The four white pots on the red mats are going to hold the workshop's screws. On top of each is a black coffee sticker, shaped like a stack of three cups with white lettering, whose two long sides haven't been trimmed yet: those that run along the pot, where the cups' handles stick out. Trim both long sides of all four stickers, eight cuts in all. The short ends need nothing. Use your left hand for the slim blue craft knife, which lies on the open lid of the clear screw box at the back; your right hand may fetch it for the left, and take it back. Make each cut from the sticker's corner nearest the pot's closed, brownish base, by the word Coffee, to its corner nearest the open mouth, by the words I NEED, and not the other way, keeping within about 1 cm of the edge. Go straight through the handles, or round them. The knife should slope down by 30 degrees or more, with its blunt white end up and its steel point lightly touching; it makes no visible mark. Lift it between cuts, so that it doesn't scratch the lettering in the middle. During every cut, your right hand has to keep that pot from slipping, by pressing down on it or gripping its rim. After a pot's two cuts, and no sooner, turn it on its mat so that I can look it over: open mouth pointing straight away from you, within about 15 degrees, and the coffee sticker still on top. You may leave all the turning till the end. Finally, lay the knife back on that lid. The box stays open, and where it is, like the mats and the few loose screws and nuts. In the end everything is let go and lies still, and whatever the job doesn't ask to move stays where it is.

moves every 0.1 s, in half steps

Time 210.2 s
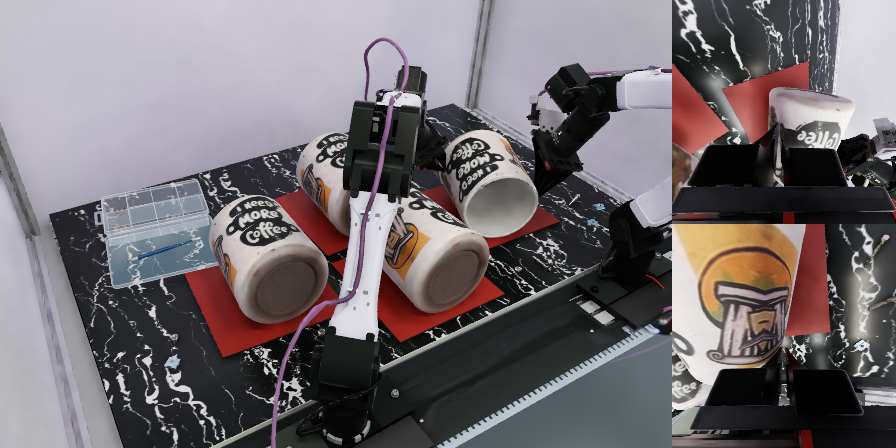C537 R598666498466589529593528523000 L555664520544570556576438518000

R451482480509500516500 L556504523502508483500
R443480480510500519500 L561520522499508481500
R439480483507502520500 L570530518498510478500
R438480484507504520500 L575534513496512477500
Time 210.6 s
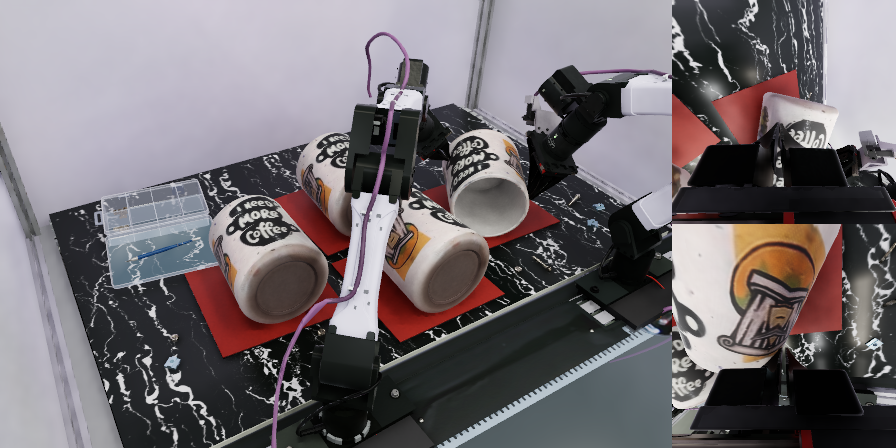C537 R593664494464588532592529525000 L557661525547565559574434514000

R438482489507504520500 L579538509495514477500
R439482492508506518500 L585540507496514475500
R439482494508506518500 L589544500494514474500
R440482497509508516500 L591548497494516474500
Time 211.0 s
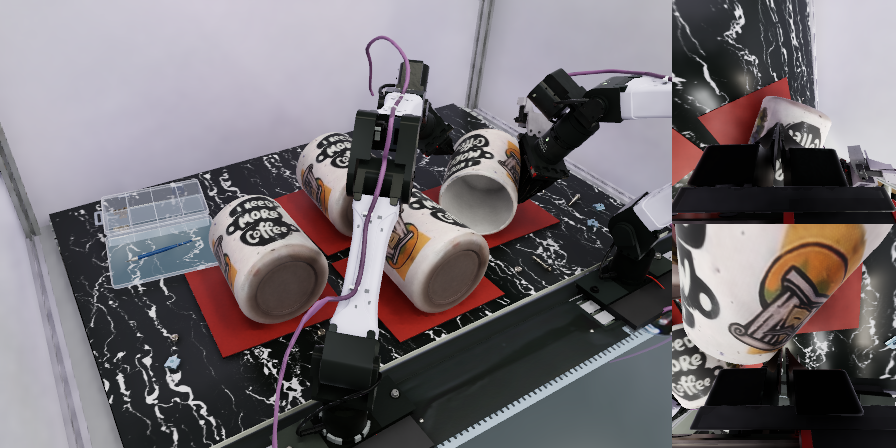C537 R587664491462587533592531525000 L561660531551559562569429511000

R443484501509508516500 L592548493493516476500
R445484504508508515500 L595550488492518477500
R454486509508508514500 L590550481490518481500
R459488512507506513500 L587552474489518483500
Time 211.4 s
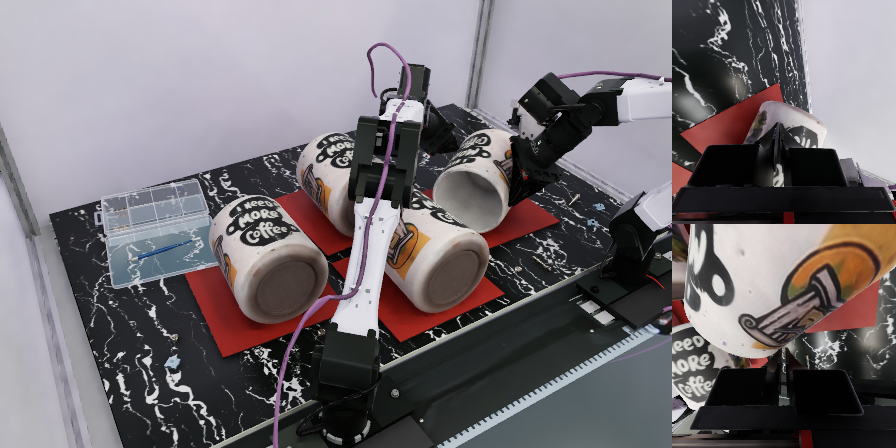C537 R583664488461586533592532524000 L564660534555554564565424508000

R466484516509506512500 L579552468487516486500
R473486517508504511500 L574556465485516490500
R495492504506502506500 L545556479486512492500
R515500490502502501500 L520558497487506495500
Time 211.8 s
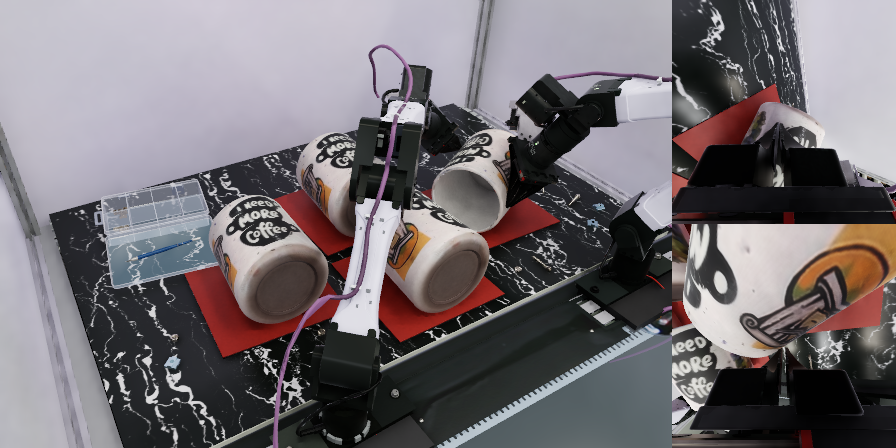C537 R582664488461586533592533523000 L566660535557552564563423507000

R536508476498500495500 L496558511489502499500
R553518461494500490500 L473558524490496501500
R558508465491500484500 L463542518491492504500
R552494476489498478500 L462526511493490508500
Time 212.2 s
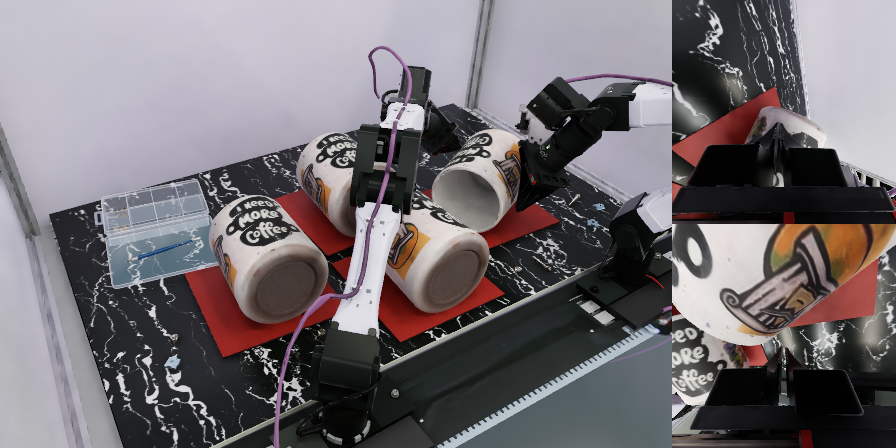C537 R587665484463587532592531523000 L566662537557552563563422507000

R551466489487498474500 L451498503500482513500
R549434502486496472500 L443468501507478517500
R535398528489494478500 L453426474513474523500
R526386539490492481500 L465374460523476524500
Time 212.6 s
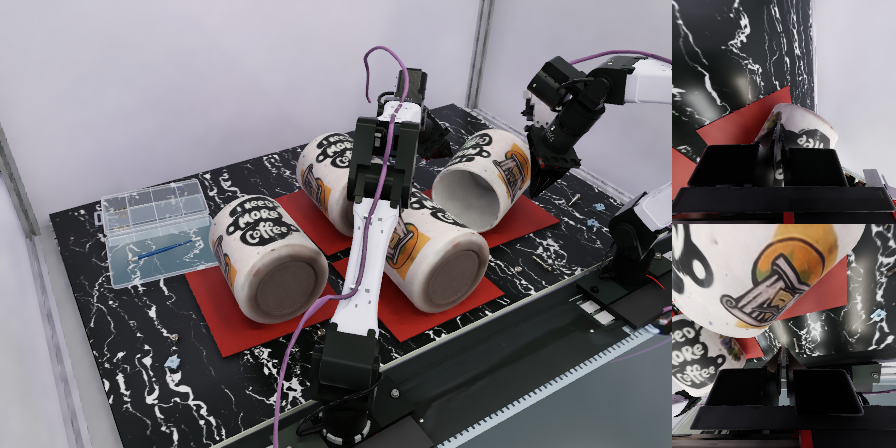C537 R592655488474592528596522519000 L559663534548559565568428515000

R505392557491488488500 L491350436528480524500
R488400568494484494500 L516348424531486522500
R474424565497482501500 L541390420526492519500
R467440560500480504500 L548438424518496517500
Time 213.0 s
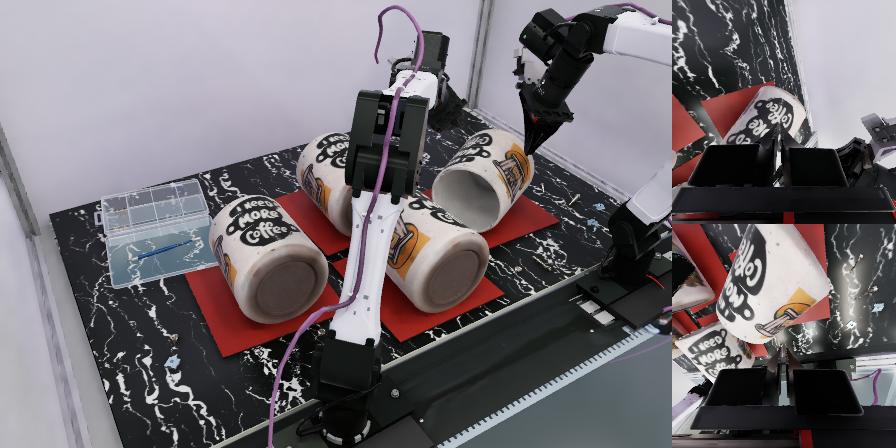C537 R590642500476593527596519520000 L560640522541554574573432509000

R463450555501480507500 L540474435512496516500
R473460538501484507500 L517500461507492513500
R463466543502484508500 L518500462508494511500
R457470545504480509500 L528490456512496511500
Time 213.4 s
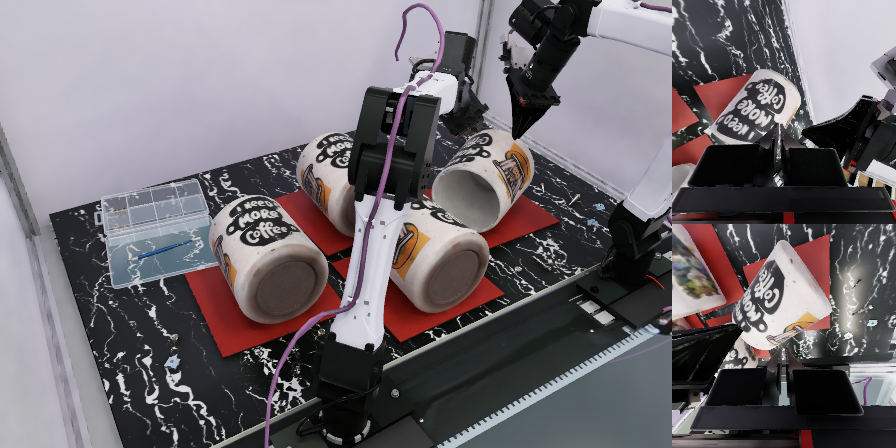C537 R585638508474593525595520525000 L567637512538555574577437507000

R444468561506478510500 L543482442515500510500
R455474549506482510500 L541476454514500508500
R449482547506480510500 L545480459515500506500
R443486546509476509500 L542494464514500508500
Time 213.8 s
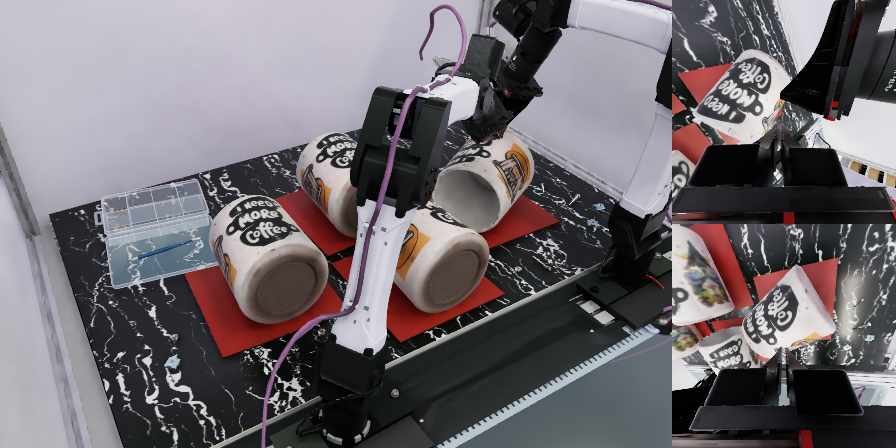C537 R578637516470593523592521533000 L575635502539554575580440501000

R427486558510474510500 L549514452512500511500
R437488548509476509500 L539516462510500510500
R434498542510474507500 L545520463512502511500
R431504535511470506500 L542522468514502512500
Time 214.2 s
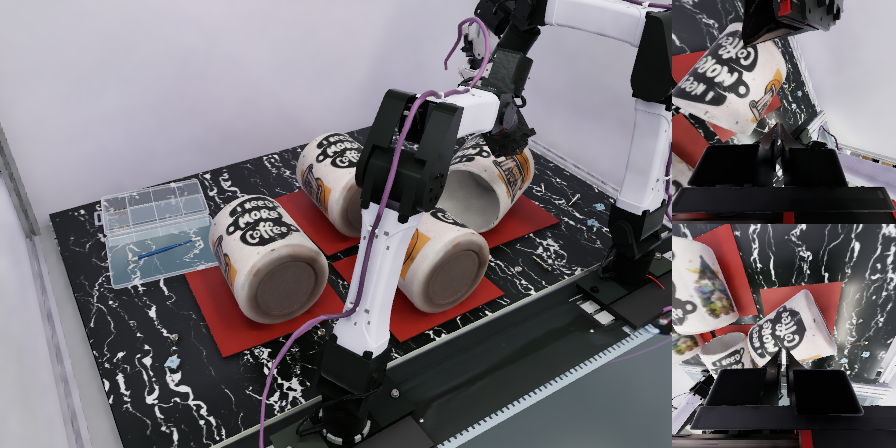C537 R572639523469593522590521539000 L583639494540555573583444497000

R419510540511466506500 L547532464513502514500
R432506533509472505500 L538524473512500511500
R435516531508472502500 L537536474512500516500
R437524527507470499500 L530552482513496518500
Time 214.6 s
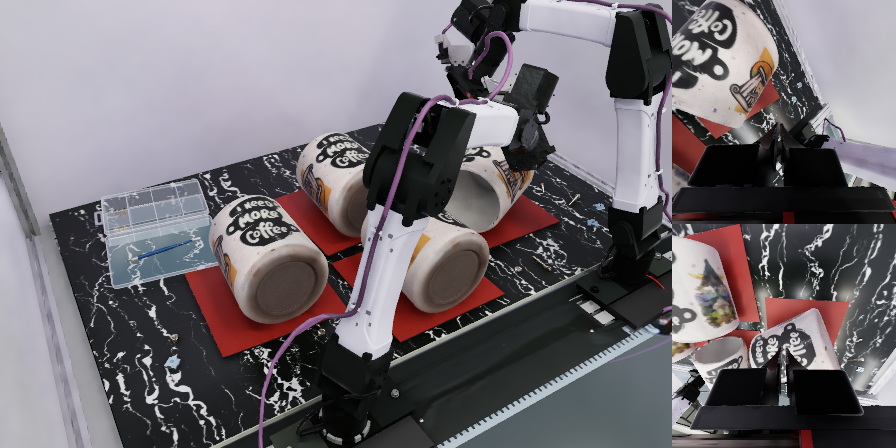C537 R563645528468593518585519550000 L590643487540555574586450491000

R429534530506466497500 L528574481512496525500
R442526523505472498500 L521570486509496521500
R462538511500474491500 L510584499509492525500
R478536502498476487500 L493594510509488530500
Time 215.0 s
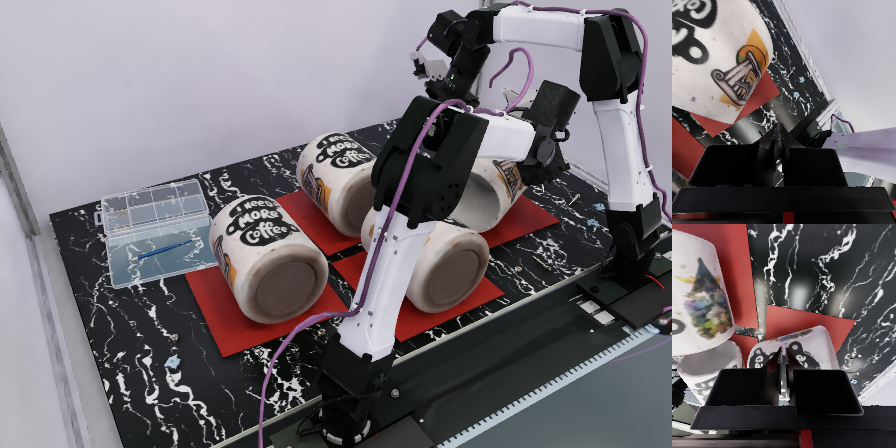C537 R556653531471595513579516559000 L594648483536554576590457487000

R483538502497476485500 L485598515509486530500
R489532496496480486500 L487588511506488526500
R500528488494482485500 L487576511505490523500
R507516488496484486500 L486562513507490520500
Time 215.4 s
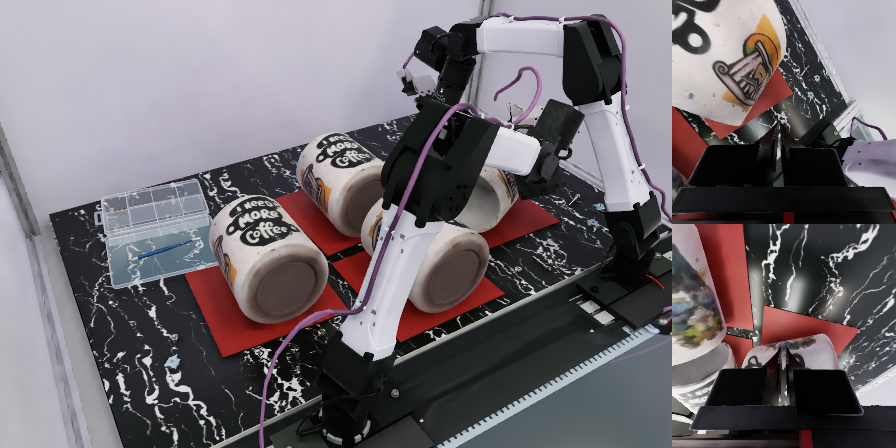C537 R554661531476597508576514564000 L593656484529556577594466489000

R506510489498486487500 L485558515507490520500
R503510490497486489500 L485560510506492519500
R503510490497488489500 L487560507504492518500
R502508492496488491500 L488560505503492515500
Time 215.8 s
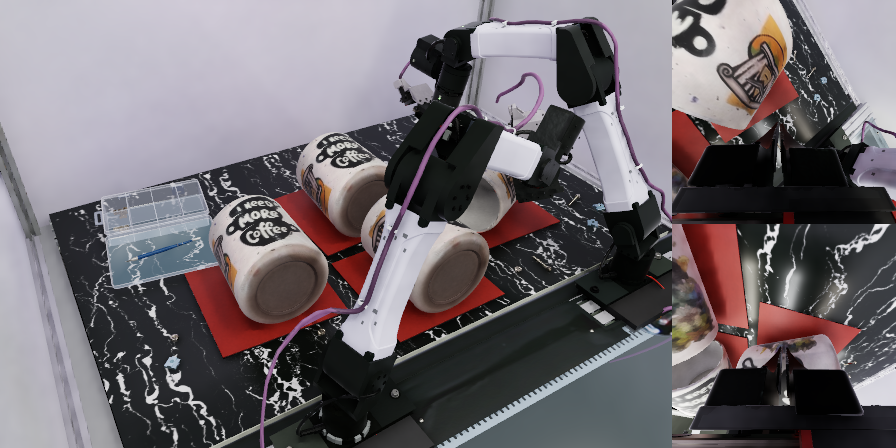C537 R556665530482598504574511567000 L592659486525555579596472490000

R502506492496490491500 L488558505503492515500
R502504492496490491500 L488558505503492515500
R503502490498490492500 L488556505503492515500
R500496491498492495500 L489552503502494513500
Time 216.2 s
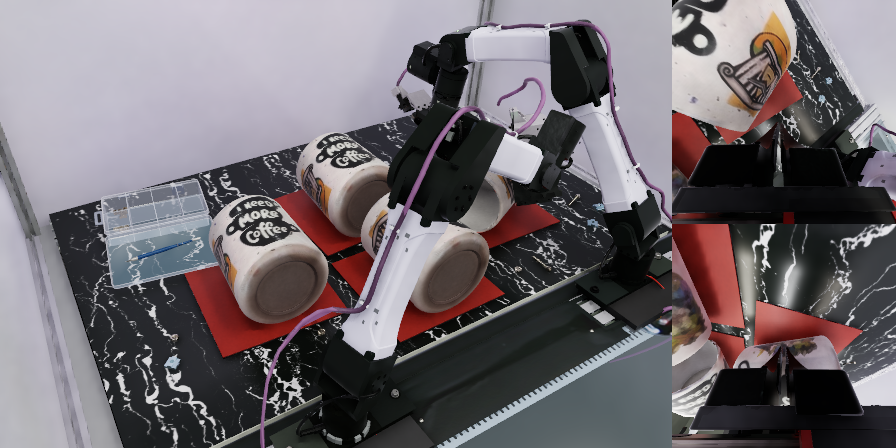C537 R556667529485599501573510568000 L591661487522555580596475490000

R499492493500492496500 L491548500501494510500
R499490493499494497500 L493544501500494509500
R498490495501494498500 L493542501500494509500
R498490495501494498500 L493542501500494509500
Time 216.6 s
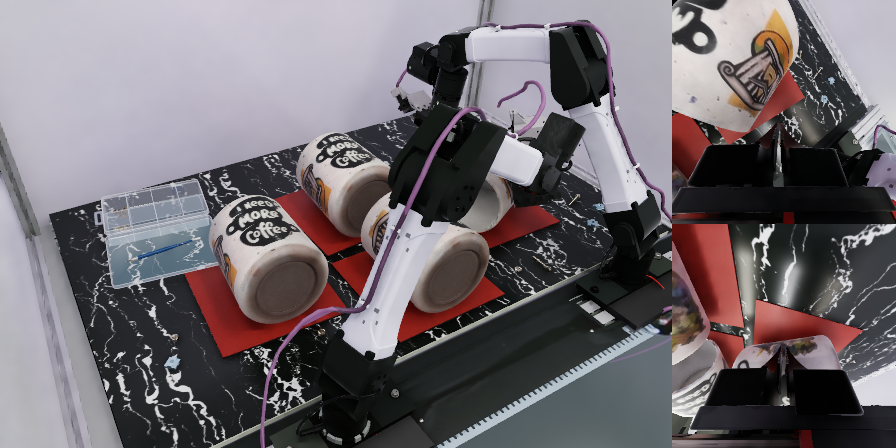C537 R556667529486599501572510568000 L591662487521555581597477491000

R498490495501494498500 L494538499501494507500
R497490496 L495526497500496504500
R496492498 L497508501
R498496499 L501494503
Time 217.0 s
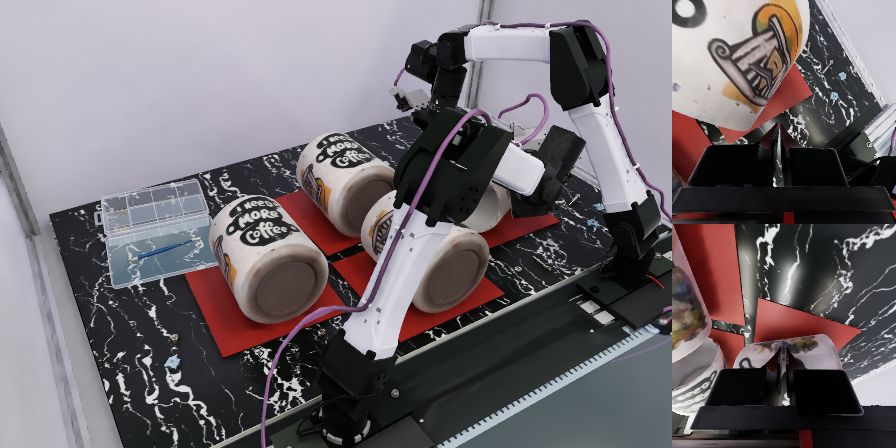C537 R556666528486599501571509570000 L590667486517556581598481493000

L503492504
L501494503
L502496501
L502496501
L502496501
hold
L500496500
L500496500
hold
L500496500
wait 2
R512502500502498501500 L478496520
R525502500505496503500 L456496540498504499500
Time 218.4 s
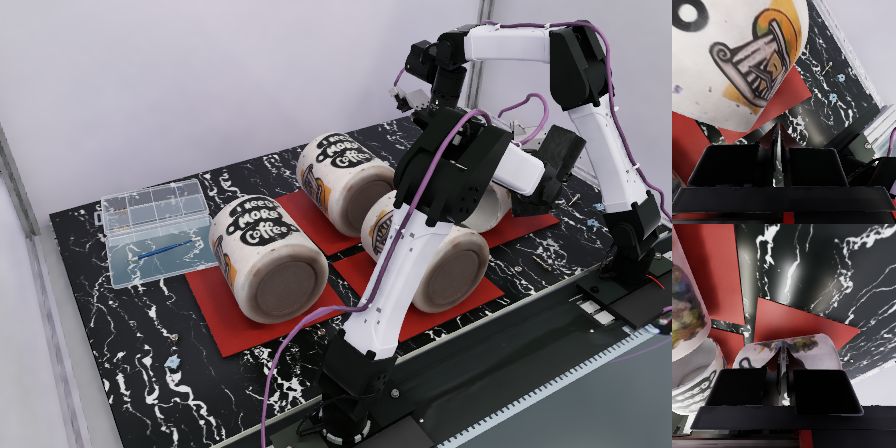C537 R556666528486599501570509571000 L590667487518556581598480493000

R525502500505496503500 L459496537
R533494498502498501500 L452494533500500500500
R534478500502500501500 L460492519501498503500
R555478500494504499500 L456488506499496506500
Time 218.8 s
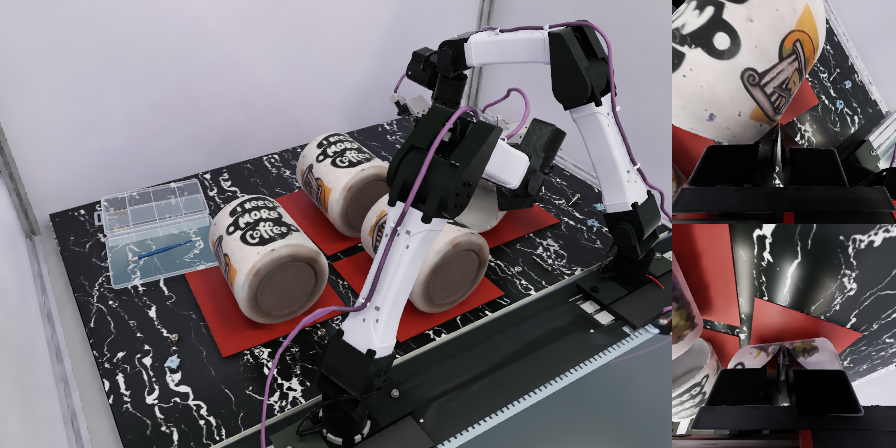C537 R557669528486599501569509572000 L585667492518557580598479493000

R569480499489506499500 L441486504495492509500
R583482495486508497500 L425484507494488511500
R592484486481508494500 L410482510492486511500
R598486471475506491500 L406482515491484513500
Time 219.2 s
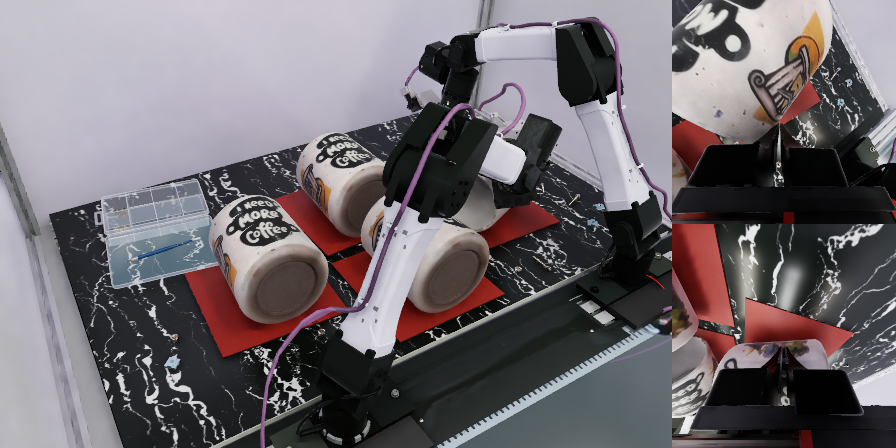C537 R561668532482598501570512570000 L583666491518558579598479493000

R602486460470506488500 L403486515491484513500
R600488450467504489500 L405488519489484512500
R595486442467504489500 L406490522489486512500
R592486436466502491500 L408490527489486512500
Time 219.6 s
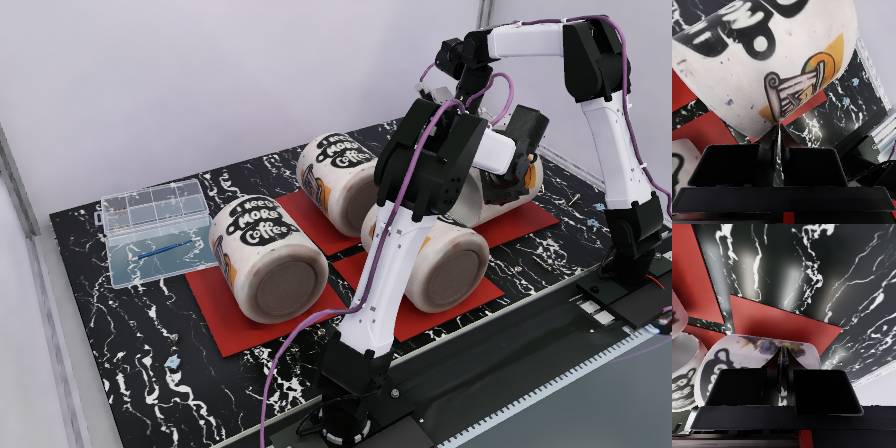C537 R569668536480598500573515567000 L577665491517563575598479495000

R589486432466502491500 L405490532491486513500
R585486423465502493500 L406488538491488513500
R582488417465502493500 L408486543491488513500
R577488410464502494500 L412486548491490513500
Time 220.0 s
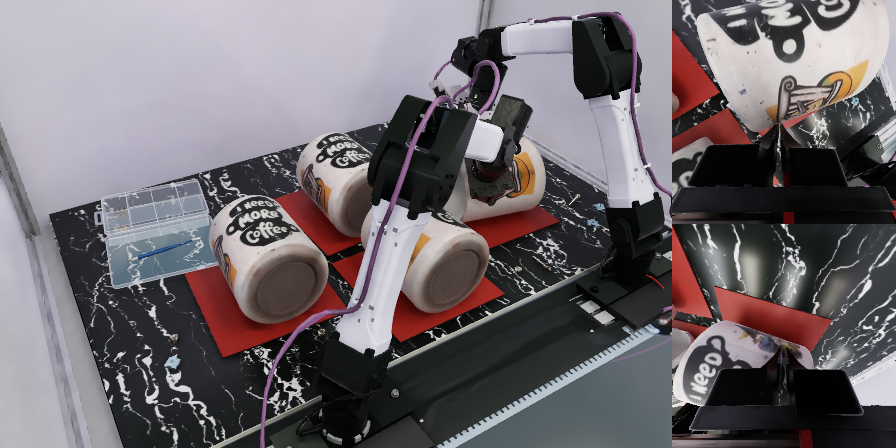C537 R577668538479598499574516565000 L570664493515569571598481498000

R570486406463502496500 L419486552493490512500
R562486404464502499500 L430492553494492511500
R555484403467502502500 L439500553493496508500
R549484401469502503500 L452504551493498505500
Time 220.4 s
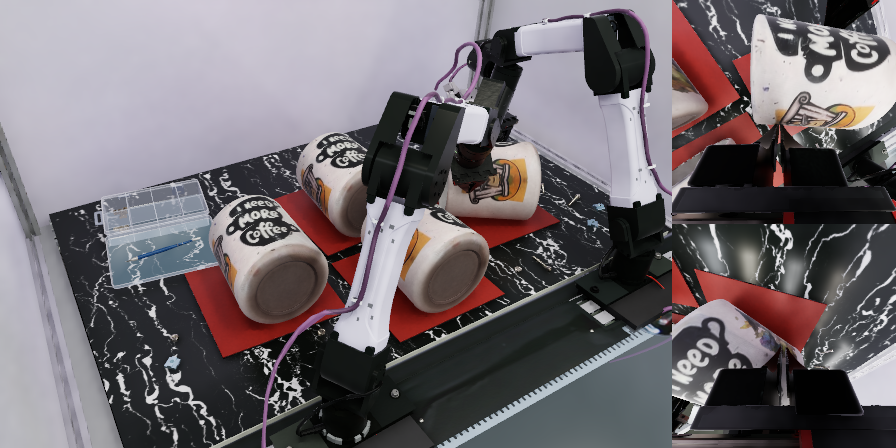C537 R585668535480598497575517563000 L562661497511573567599484501000

R543482400469502506500 L456506551494500503500
R536482401470502509500 L461510554495500502500
R531484401471502512500 L467512553496502498500
R525484400473504512500 L476514553497504496500
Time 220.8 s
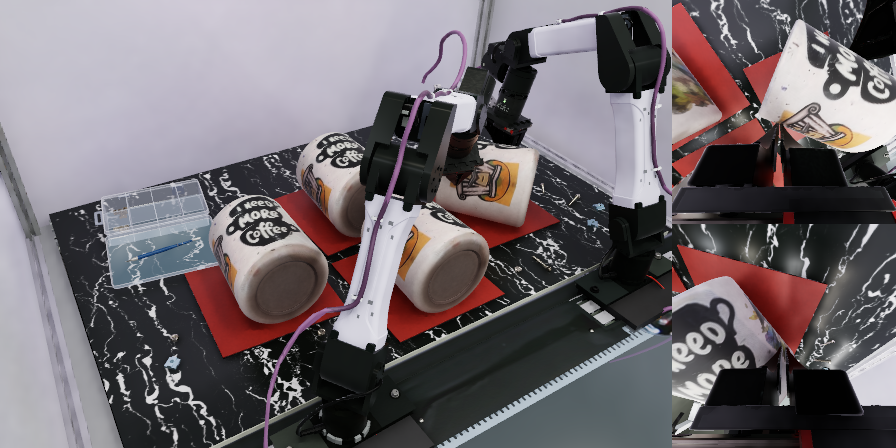C537 R590668531480598496576518563000 L558661502510576565599485502000

R519484403474504515500 L481514551496504495500
R513484405477504517500 L491514550497506494500
R509484409481504519500 L497514548497506494500
R503484411482504520500 L503516545497508494500
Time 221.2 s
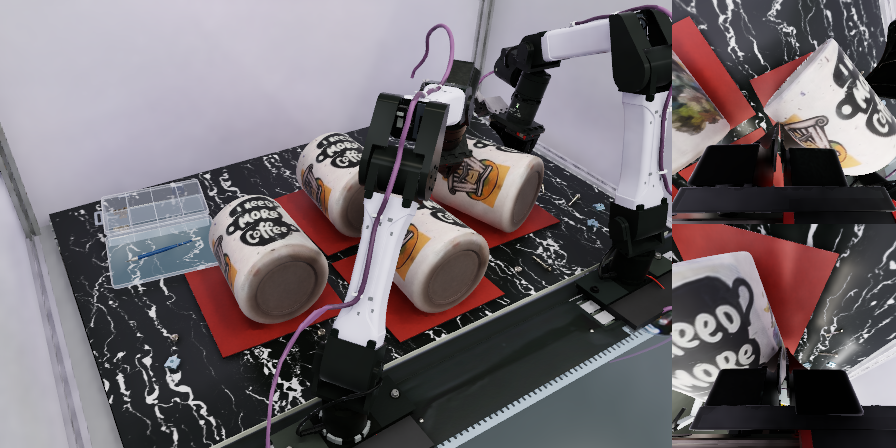C537 R595668523479598494576520561000 L554661510511576564599483503000

R498482417486504522500 L507516542494510494500
R493484421488506523500 L514518542494510494500
R489484424491506525500 L518518537492510493500
R485486428493506526500 L520520529492510493500
